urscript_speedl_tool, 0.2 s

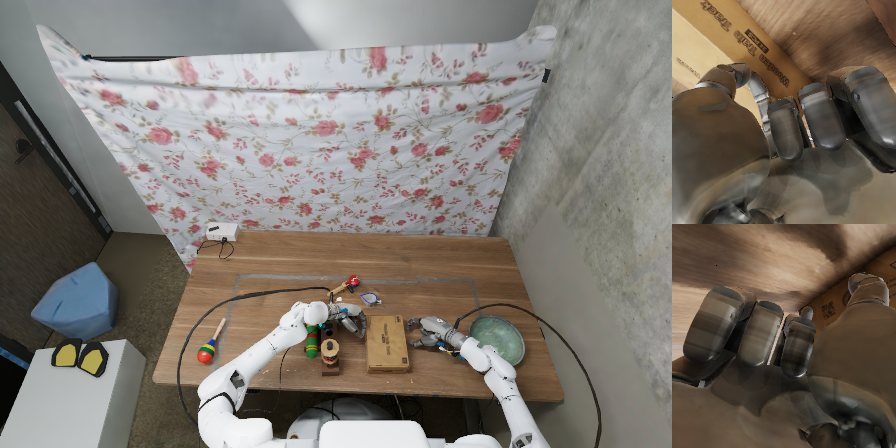R 295 1305 591, -53 85 -2, 2 -1 -100, 48, tips -63 -134 236, -59 -191 236, -29 -144 135, -8 -146 131, 11 -151 124. L 110 1252 573, 36 79 -50, 25 44 86, 0, tips -58 162 216, -61 168 218, -32 151 125, -12 153 123, 9 160 116. Camera 1332, 0 75 67, 100 0 0

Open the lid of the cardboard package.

speedl(in_tool([0.000, 0.000, 0.000, 0.00, 0.00, 0.00]), a=5) # right
rq_move(120) # right
set_thumb([0.000, 0.000, 0.000]) # right
set_index([0.000, 0.000, 0.000]) # right
set_middle([0.000, 0.000, 0.000]) # right
set_ring([0.000, 0.000, 0.000]) # right
set_little([0.000, 0.000, 0.000]) # right
speedl(in_tool([0.008, -0.001, 0.000, 0.01, 0.01, 0.00]), a=5) # left
rq_move(255) # left
set_thumb([0.000, 0.000, 0.000]) # left
set_index([0.000, 0.000, 0.000]) # left
set_middle([0.000, 0.000, 0.000]) # left
set_ring([0.000, 0.000, 0.000]) # left
set_little([0.000, 0.000, 0.000]) # left
